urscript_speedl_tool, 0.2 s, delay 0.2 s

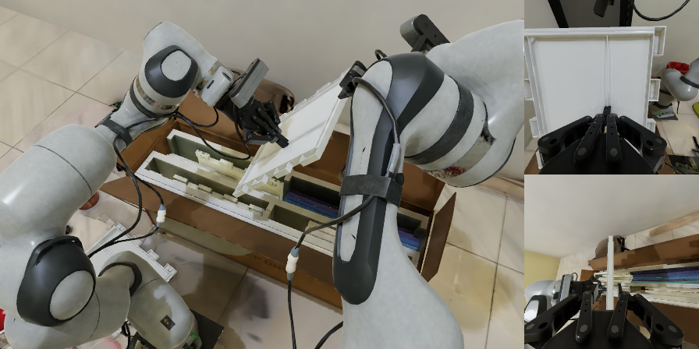R 169 488 508, -30 75 59, 75 57 -33, 45. L 47 650 547, 75 58 -33, -41 1 -91, 3. Camera 1282, 0 82 57, 100 0 0

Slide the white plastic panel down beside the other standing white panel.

speedl(in_tool([0.000, 0.000, 0.000, 0.00, 0.00, 0.00]), a=5) # right
rq_move(127) # right
speedl(in_tool([0.001, 0.003, -0.003, 0.00, 0.00, 0.00]), a=5) # left
rq_move(254) # left
